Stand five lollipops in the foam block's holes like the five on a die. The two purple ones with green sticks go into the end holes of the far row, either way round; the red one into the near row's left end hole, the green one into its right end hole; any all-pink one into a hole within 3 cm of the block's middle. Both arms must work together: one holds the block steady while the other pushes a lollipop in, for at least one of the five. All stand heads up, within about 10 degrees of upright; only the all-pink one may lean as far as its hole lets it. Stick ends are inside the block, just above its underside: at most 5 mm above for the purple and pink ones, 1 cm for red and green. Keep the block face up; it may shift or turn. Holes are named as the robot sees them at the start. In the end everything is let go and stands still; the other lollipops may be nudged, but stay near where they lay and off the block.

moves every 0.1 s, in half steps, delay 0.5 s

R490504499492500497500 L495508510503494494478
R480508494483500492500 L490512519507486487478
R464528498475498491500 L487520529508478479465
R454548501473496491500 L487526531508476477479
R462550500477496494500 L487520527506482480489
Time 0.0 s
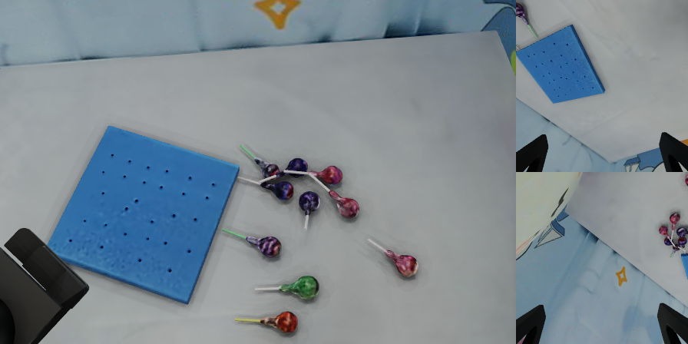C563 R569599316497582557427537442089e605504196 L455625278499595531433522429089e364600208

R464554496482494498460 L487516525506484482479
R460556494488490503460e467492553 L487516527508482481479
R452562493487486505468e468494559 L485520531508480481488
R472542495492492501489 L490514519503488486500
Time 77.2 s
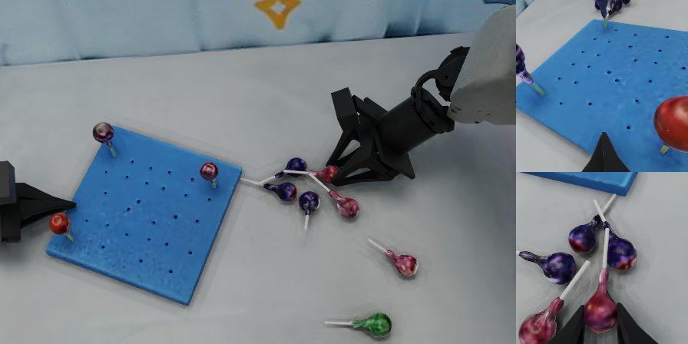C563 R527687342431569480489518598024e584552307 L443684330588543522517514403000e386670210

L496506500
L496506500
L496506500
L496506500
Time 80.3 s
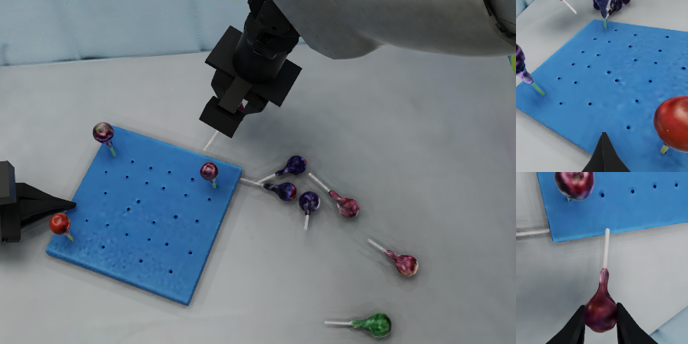C563 R494672360472596499411474538024e559544300 L443684330588543522517514403000e387671210

R463486484522466496490e508496499 L496506500
R460486480520468500490 L496506500
R475490487520470498490 L496504500
R474490483522470498490e502494496 L496504500
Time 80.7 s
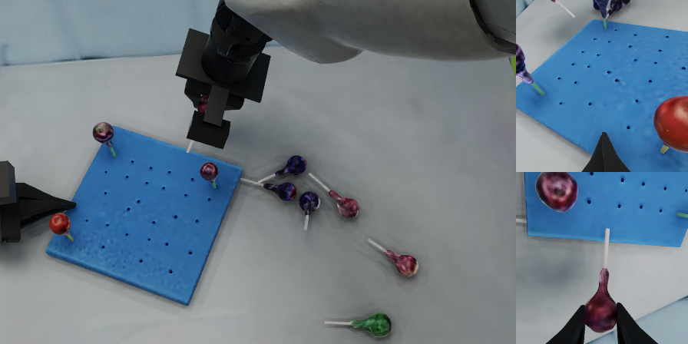C563 R486669359472596507405471512024e558543299 L443684330588543522517514403000e387671210

R464486478522468498490e508496499 L496506500
R463490470520468500490 L496506500
R476492480522470500490 L496506500
R475492473522470498490e500494496 L496506500
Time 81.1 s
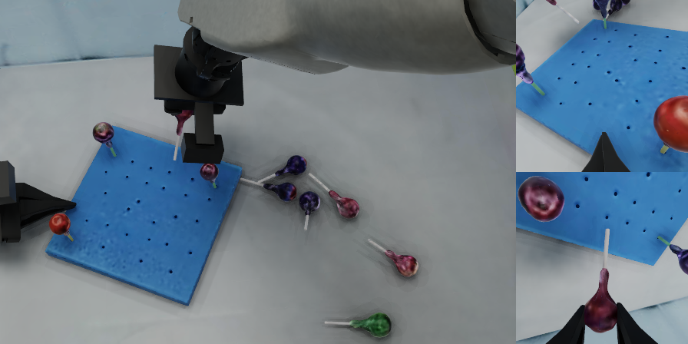C563 R478667356471594515405473484024e557542298 L443684330588543522517514403000e387671210

R467488471522468498490e504496498 L496506500
R463492464522468500490 L496506500
R477498470522470500490 L496506498
R481506468522472498490e498500500 L496506500
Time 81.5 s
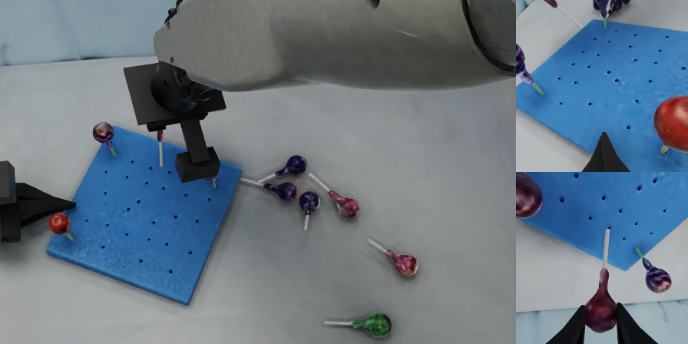C563 R471665351466591522412477459024e557540296 L443684330588543522517514403000e387671210

R477508468520474498490e501508506 L496506500
R484510476514482499490 L496504500
R501520488506492499490 L496506500
R503520494 L496506500
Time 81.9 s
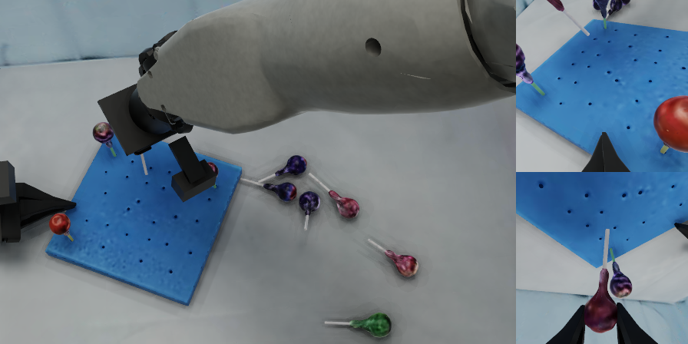C563 R465663345461587529424486437024e556539295 L443684330588543522517514403000e387671210

R499518494e512522521 L496506500
R500512496e518522522 L496506500
R501514494 L496506500
R504514498 L496506500
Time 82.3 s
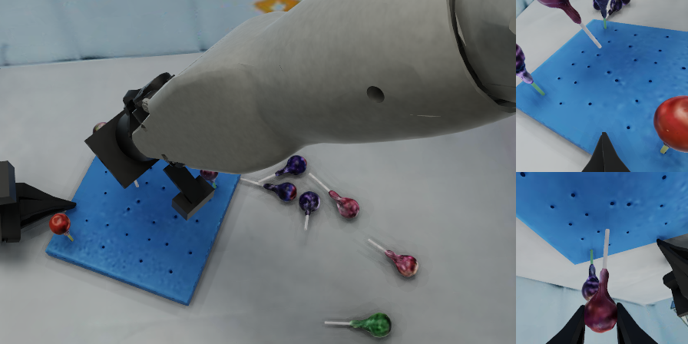C563 R461664340456584532433494426024e555540296 L443684330588543522517514403000e387671210

R500510498 L496506500
R500510498 L496506500
R502512498 L496506500
R502510498e505510509 L496506500
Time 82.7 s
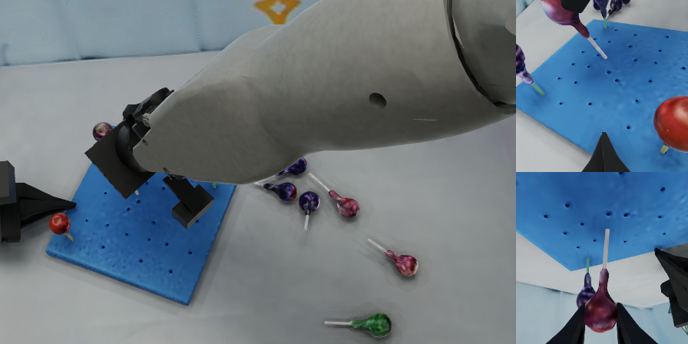C563 R460667338456584532434494425024e556542298 L443684330588543522517514403000e387671210

R502506498e507508509 L496506500
R502504500 L496506500
L496506500
L496506500
